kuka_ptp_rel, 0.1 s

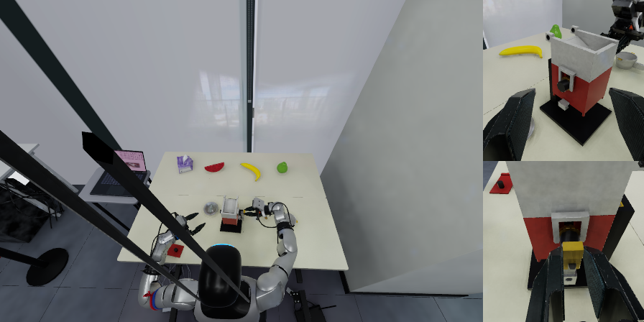R joints -67 -41 45 48 47 -3 76, 356 -61 132, 9 93 -34, 100 -9 1, 16. L joints -2 62 20 -20 -59 25 -43, 290 154 190, 63 -77 -11, -78 -63 1, 60. Camera -76 -66 1005, 67 3 -74, 1 -100 -3

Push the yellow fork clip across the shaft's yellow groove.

R: PTP_REL {A1 -0.12, A2 0.03, A3 0.26, A4 0.21, A5 0.18, A6 -0.24, A7 0.14}
R: GRIP(28.7)
L: GRIP(60.2)
